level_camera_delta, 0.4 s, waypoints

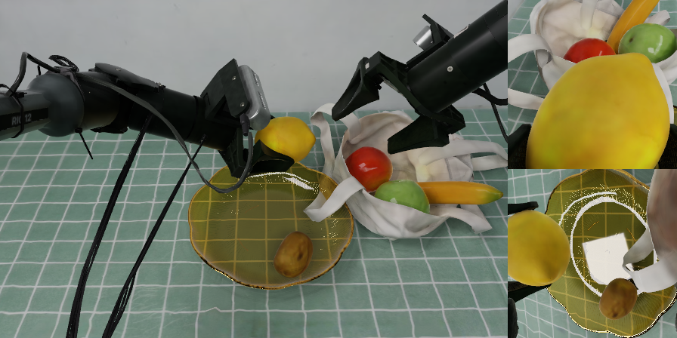R 137 344 405, -59 79 16, 80 60 -2, 88. L 24 391 428, 84 51 20, 19 7 -98, 67. Camera 546, -1 72 70, 100 2 0

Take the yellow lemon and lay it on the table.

R582548497492510455501 L348508485491495532494
